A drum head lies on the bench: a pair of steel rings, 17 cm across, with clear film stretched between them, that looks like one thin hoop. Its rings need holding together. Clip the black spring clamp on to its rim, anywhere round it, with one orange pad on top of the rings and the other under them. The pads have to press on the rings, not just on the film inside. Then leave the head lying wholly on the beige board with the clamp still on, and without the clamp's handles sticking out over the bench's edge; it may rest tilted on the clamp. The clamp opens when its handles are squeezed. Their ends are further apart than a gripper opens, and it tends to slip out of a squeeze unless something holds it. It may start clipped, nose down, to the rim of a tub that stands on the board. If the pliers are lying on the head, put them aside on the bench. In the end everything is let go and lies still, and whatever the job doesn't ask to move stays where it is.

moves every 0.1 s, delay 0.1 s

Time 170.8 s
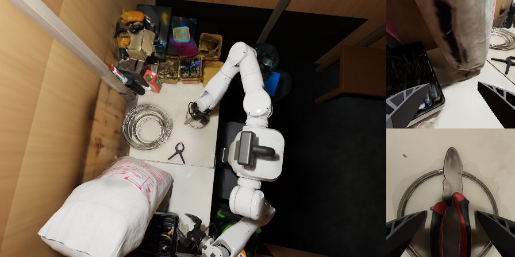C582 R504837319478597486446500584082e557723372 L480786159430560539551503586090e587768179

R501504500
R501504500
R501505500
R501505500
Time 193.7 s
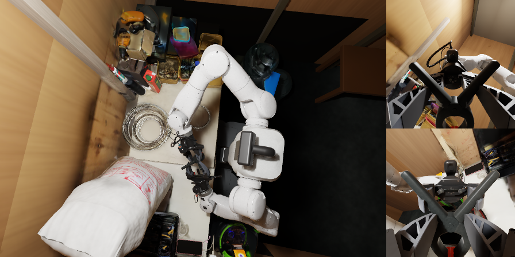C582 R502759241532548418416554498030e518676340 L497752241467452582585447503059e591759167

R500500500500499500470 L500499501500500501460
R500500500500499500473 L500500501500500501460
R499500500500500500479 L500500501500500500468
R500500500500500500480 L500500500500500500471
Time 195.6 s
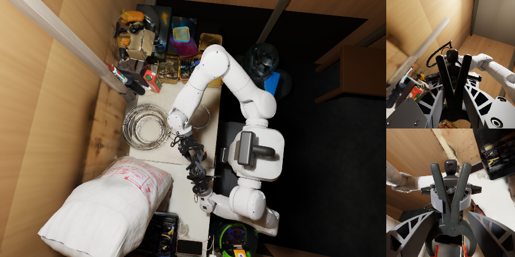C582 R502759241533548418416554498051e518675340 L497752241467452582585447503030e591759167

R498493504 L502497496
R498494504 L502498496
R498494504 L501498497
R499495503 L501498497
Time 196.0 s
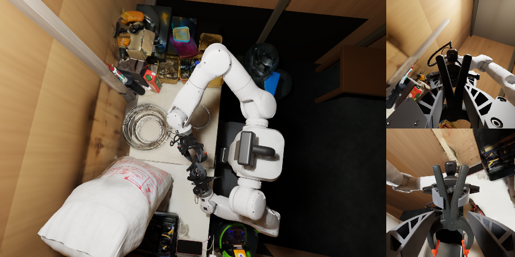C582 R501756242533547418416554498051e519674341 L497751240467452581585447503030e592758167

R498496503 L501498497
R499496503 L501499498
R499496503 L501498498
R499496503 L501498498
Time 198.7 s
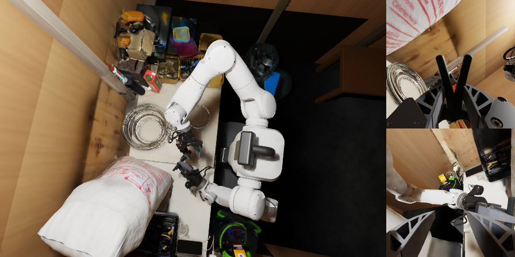C582 R500751245532547418416554498051e522672342 L471793243422486561539413529030e592766185

L487554535502494480490e492512534
L493530525502497489490e494507522
L498511512501500496490e497503509
L499502504
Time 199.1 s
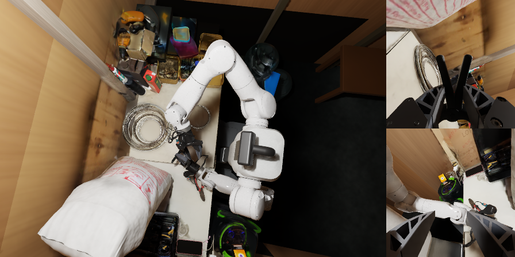C582 R500751245532547418416554498051e522672342 L468808252418500557520406529030e590770195

hold
hold
hold
R501505502502500501500e500500500
R501519508505500502500e498501499
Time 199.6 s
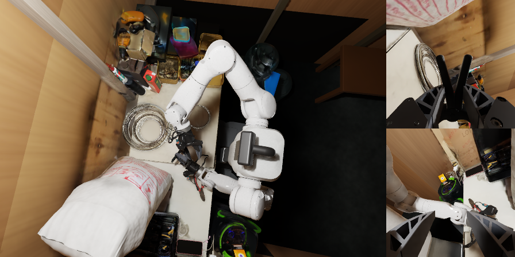C582 R500752245532549419415553498051e522672342 L468808252418500557520406529030e589770195

R502538517510500502500e495503497
R505555526515499503500e492505494
R508568536519497505500e490506493
R510575547522496507500e489507492
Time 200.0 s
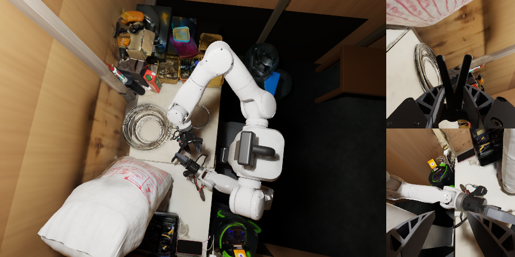C582 R500773257529567431412546507051e520674340 L468808253418500557520406529030e589770195

R513578557524494508500e488508491
R516576566525491509500e487510490
R518571572524488510500e486511489
R518564574522485511500e486512488
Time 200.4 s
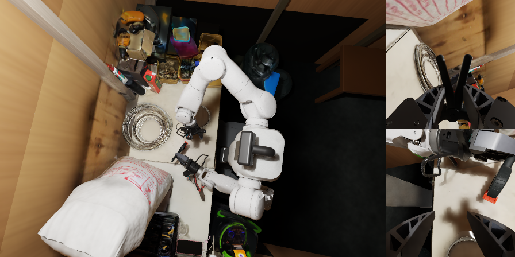C582 R504805284523590464404528509051e515677336 L468808253418500557520406529030e589770195

R518555573520482511500e485513487
R519544569518480510500e486513487
R518535563514478509500e487513487
R518527554511477508500e488514487
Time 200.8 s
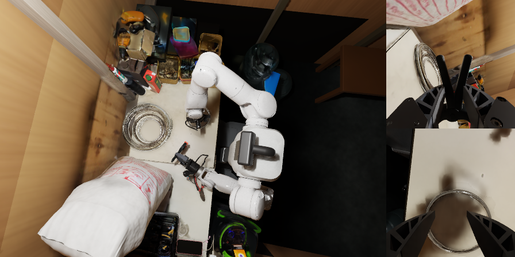C582 R509825314511599494402510484051e509683331 L468808253418500557520406529030e589770195

R518521544508477507500e489514487
R519515534504478505500e490513488
R519511526501479503500e491512489
R519507518500481501500e493511490
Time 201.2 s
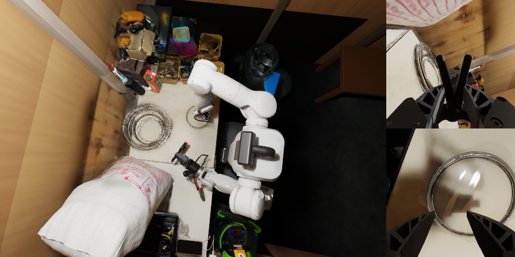C582 R514831329501600503412502453051e505688327 L468808253418500557520406529030e589770195

R519504512499484500500e494509491
R516503507498488500500e495508493
R513502504498491500500e496506495
R509501501498495500500e498504497
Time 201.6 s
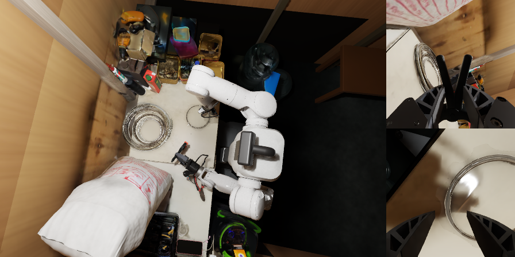C582 R520833333499600501423500437051e503691324 L468808253418500557520406529030e589770195

R506500500e499501498
R503500499
R502500498
R502500498
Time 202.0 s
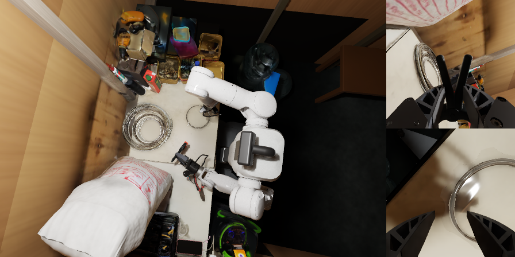C582 R521833333499600500423499436051e503691323 L468808253418500557520406529030e589770195

R502500498
hold
hold
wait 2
R500502499500500499480
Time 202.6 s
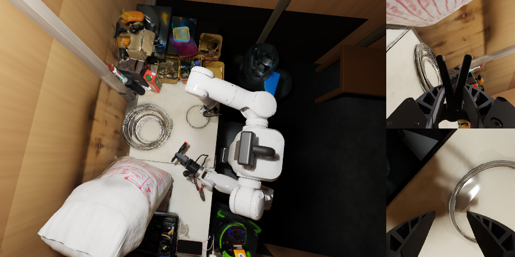C582 R521833333499600500423499436051e503692323 L468808253418500557520406529030e589770195

R500504499500500499480
R498504500500500500489
R498504500
R498503499
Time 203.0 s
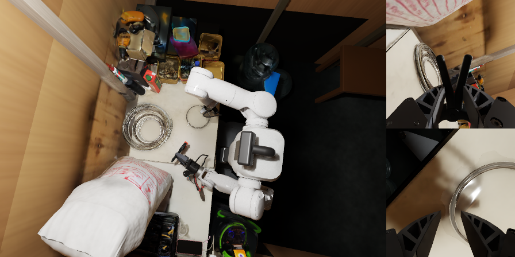C582 R521834332501600499424500435032e502693323 L468808253418500557520406529030e589770195

R499503500
R498504501
R498505501
R498505500
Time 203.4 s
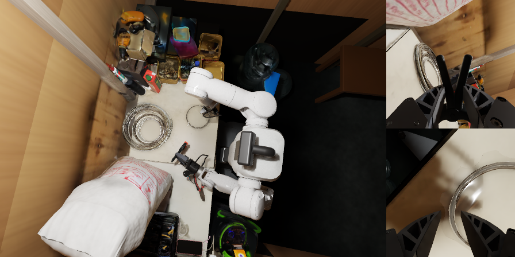C582 R521836332501600499424500435032e502694323 L468808253418500557520406529030e589770195

R499503500
R498503501
R498504501
R498504501
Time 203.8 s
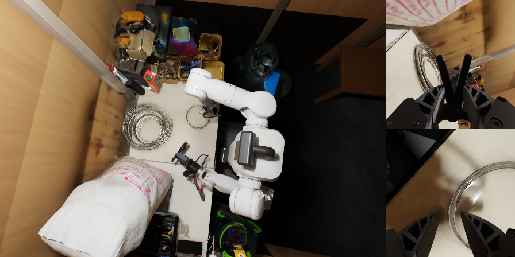C582 R521837332501600499424500435032e502696323 L468808253418500557520406529030e589770195

R498504501
R498503501
R498503500
R498504500
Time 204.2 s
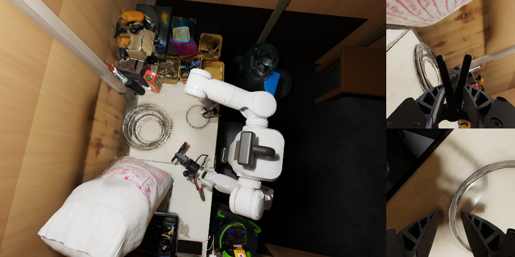C582 R521838332501600499424500435032e502697324 L468808253418500557520406529030e589770195

R498505501
R498505501
R500500500
hold
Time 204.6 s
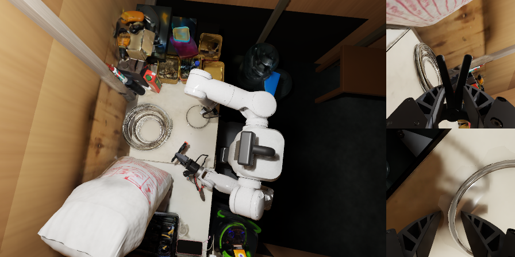C582 R521839332501600499424500435032e501698324 L468808253418500557520406529030e589770195

hold
hold
R500500500500500500468
R500500500500500500468
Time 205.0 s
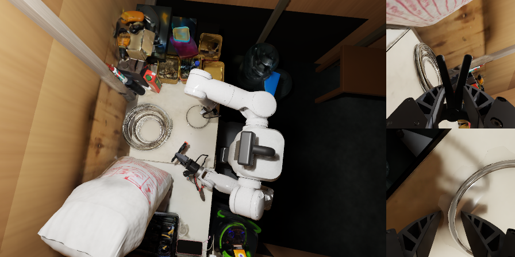C582 R521839332500600499424500435018e501698324 L468808253418500557520406529030e589770195

R500500500500500500482
R499500500500500500492
R499500500500500500492
R499500500500500500492
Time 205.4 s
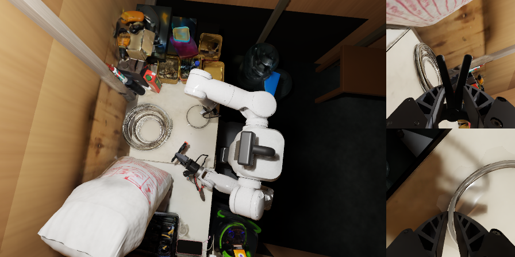C582 R521839332500600499424500435008e502697324 L468808253418500557520406529030e589770195

R499492500
R500484500
R500476501
R500472501
R499483502
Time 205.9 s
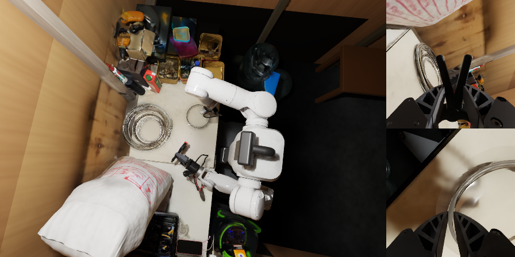C582 R521830332501600499424500435008e503691323 L468808253418500557520406529030e589770195

R499495502
hold
hold
R498502492498500501492e499502499
R492506472492500506492e497508498
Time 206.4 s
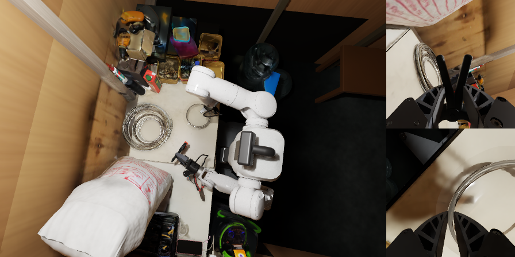C582 R521829331500600498424499435008e503689322 L468808253418500557520406529030e589770195

R486510448486500511492e494516497
R486509438483500512492e494520497
R489505442484500510492e495519497
R494502462490501506492e497513497
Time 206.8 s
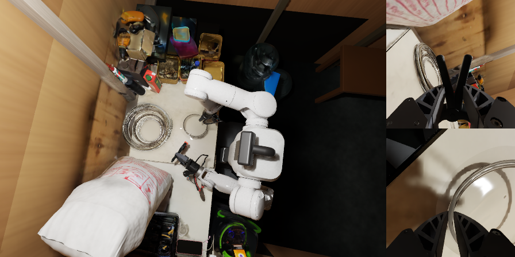C582 R515832308483596476426472439008e501694321 L468808253418500557520406529030e589770195

R498500484496501503492e498506499
R500500496
hold
hold
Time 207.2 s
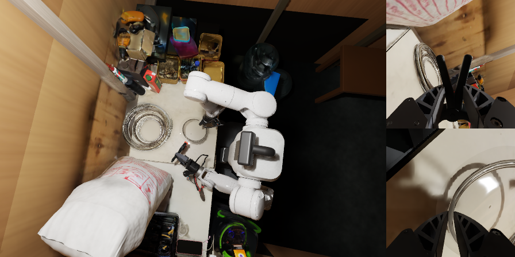C582 R515833305481595473426468440008e501697321 L468808253418500557520406529030e589770196

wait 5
L502502505
L505504510
L505504510
L505504510
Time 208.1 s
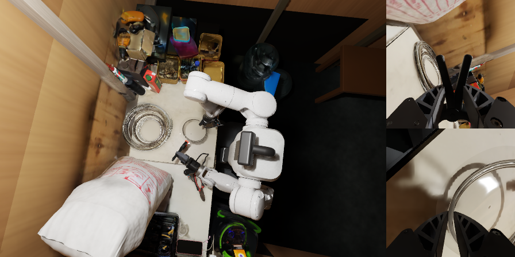C582 R514833304481594473426468440008e501697321 L469809256418500557520406529030e589770197

L505505511
L505504510
L505503510
L507504511
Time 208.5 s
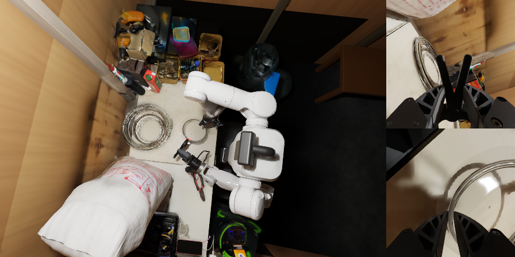C582 R514833304481594473426468440008e501697321 L471811260418500557520406529030e590770199

L507503509
L505502506
L504502505
L503502503
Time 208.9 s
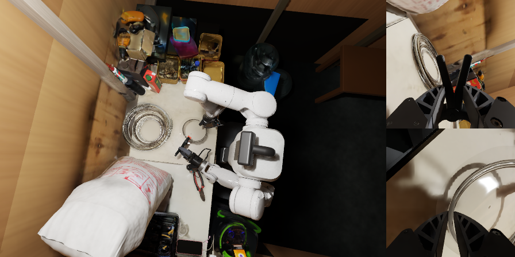C582 R514833304481594473426468440008e501697321 L473812263418500557520406529030e590770200

hold
L500500500501500500540
L500500500501500500540
L500500499500500500540
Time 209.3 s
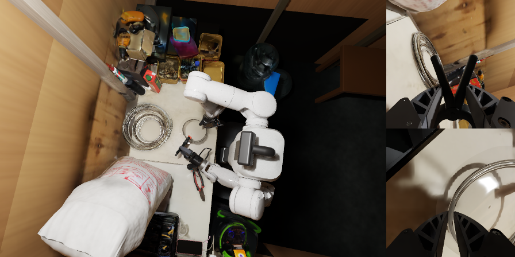C582 R514833304481594473426468440008e501697321 L473812263418500557520406528060e590770200

L500500500500500500530
L500500500500500500517
L500500500500500500507
hold
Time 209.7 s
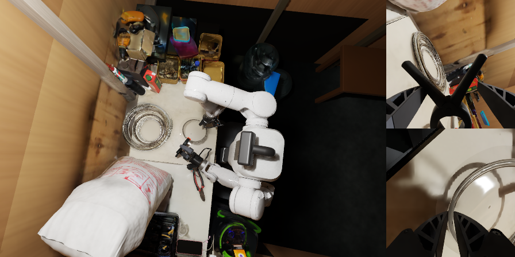C582 R514833304481594473426468440008e501697321 L473812263418500557520406528089e590770200

hold
hold
L505500496
L510500493
L512501490
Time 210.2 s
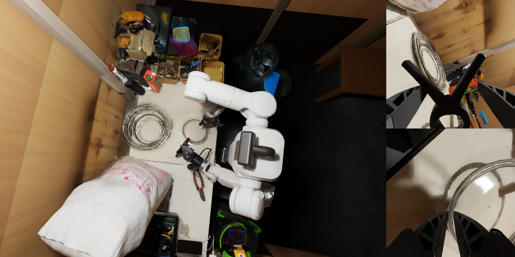C582 R514833304481594473426468440008e501697321 L475812262418500558520406528090e591769199

L511501491
L510500492
L509498492
L508498492
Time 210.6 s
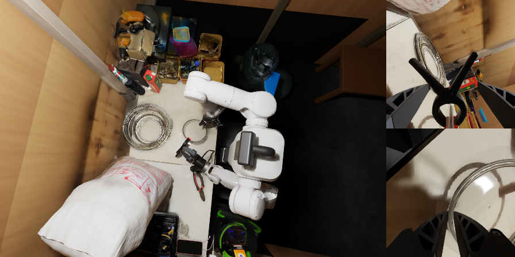C582 R514833304481594473426468440008e501697321 L479812259418500558520406528090e594767198

L508499493
L506499495
L509487492
L513474489
